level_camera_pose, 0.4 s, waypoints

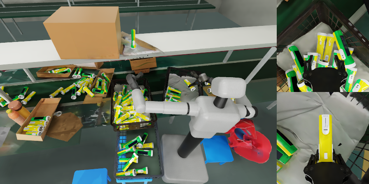R 619 1114 1097, -12 90 42, 94 -4 35, 37. L -9 1037 996, 17 87 46, 81 14 -57, 69. Camera 1195, 1 74 67, 100 -1 0
R655779524488590542594496535037 L498759499517587546581514443069

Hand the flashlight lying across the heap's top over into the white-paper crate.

R656786524490590542594494535000 L488762500508593536579516442070
